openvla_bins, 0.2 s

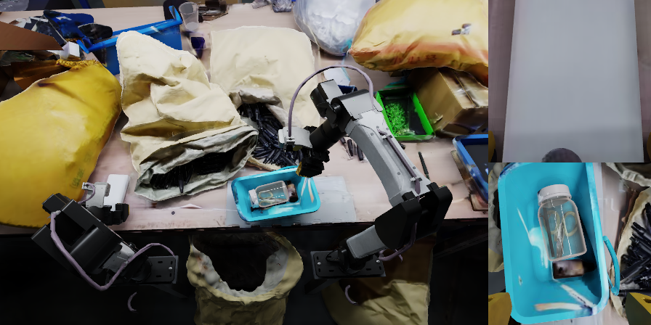R 148 -9 793, -43 47 77, -4 -86 51, 68. L -453 152 973, 4 -11 99, 100 3 -4, 93. Camera 926, -2 -50 -87

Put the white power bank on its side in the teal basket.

128 128 128 128 128 128 183 128 128 128 128 128 128 139
